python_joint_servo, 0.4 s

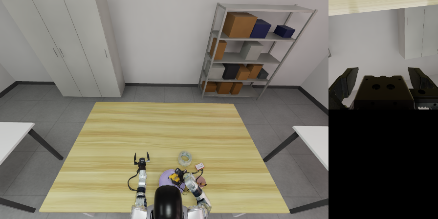R joints -27 -31 25 -28 -1 87 46, 268 -90 63, 32 37 -87, -75 66 0, 84. L joints -25 6 7 38 4 -22 10, 424 194 118, 98 17 9, -18 98 10, 84. Camera -99 28 1144, 71 -1 -71, 1 -100 2
right.servo_j([-0.466, -0.540, 0.437, -0.481, -0.023, 1.525, 0.810])
right.gripper.move(0.084)
left.servo_j([-0.438, 0.099, 0.114, 0.665, 0.065, -0.386, 0.174])
left.gripper.move(0.084)

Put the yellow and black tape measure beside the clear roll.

right.servo_j([-0.741, -0.585, 0.689, -0.318, 0.068, 1.606, 0.862])
